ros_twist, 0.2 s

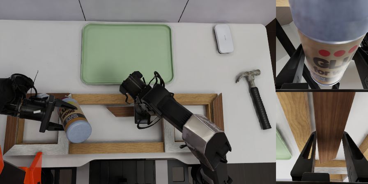R 250 -41 77, -1 18 -98, -100 -1 1, 37. L 217 169 167, -18 -91 -39, 80 -36 47, 67. Camera 146 1 873, 21 -6 -98, -2 -100 6

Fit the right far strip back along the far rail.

right_twist: {linear: {x: 0.041, y: -0.146, z: 0.000}, angular: {x: 0.00, y: 0.00, z: 0.00}}
right_gripper: {position: 0.015}
left_twist: {linear: {x: 0.000, y: 0.000, z: 0.000}, angular: {x: 0.00, y: 0.00, z: 0.00}}
left_gripper: {position: 0.047}
